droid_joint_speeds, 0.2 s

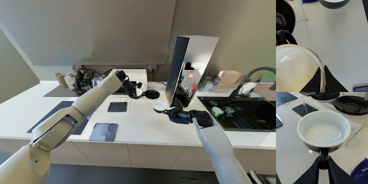R joints -4 -21 2 118 -2 -52 46, 571 -154 179, 63 62 -47, 69 -72 -2, 15. L joints 64 33 -56 -75 1 21 87, 693 80 229, -5 -49 -87, -97 23 -7, 6. Torso joints -240. Base. Camera 152 60 670, 81 0 -59, -1 -100 -1

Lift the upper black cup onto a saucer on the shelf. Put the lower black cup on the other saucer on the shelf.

[-0.31, 0.21, 0.13, 0.05, 0.11, -0.30, -0.27, 1.00, 0.32, -0.31, -0.32, 0.98, 0.05, -0.69, -0.06, 1.00, 0.044, 0.000, 0.000, 0.00]
